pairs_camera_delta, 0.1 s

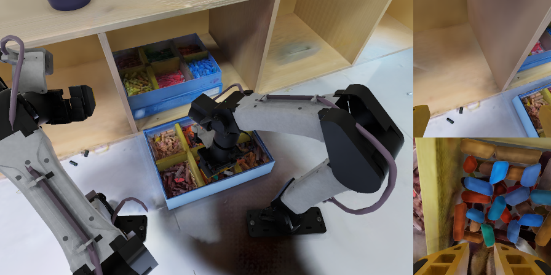R 21 92 726, -17 64 75, 84 -32 45, 21. L -301 -83 545, -3 -36 93, 100 -7 1, 94. Camera 710, 1 -58 -82

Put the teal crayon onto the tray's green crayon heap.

R: position x=+4 y=+14 z=+14 rotation rx=-0.7 ry=+0.9 rz=-1.1 grip=-1 | L: position x=+0 y=+0 z=+0
